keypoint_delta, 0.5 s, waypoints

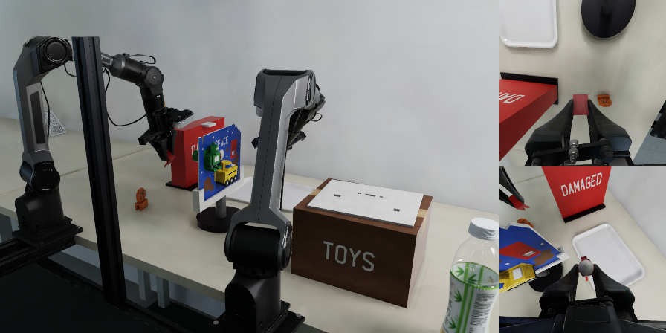R 51 330 1105, -41 76 51, 81 4 59, 27. L -234 339 1145, 15 98 9, -45 15 -88, 24. Camera 491, 0 31 95, 100 0 0

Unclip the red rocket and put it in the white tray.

R524568593550497548542492516 L418556541423488551399495511
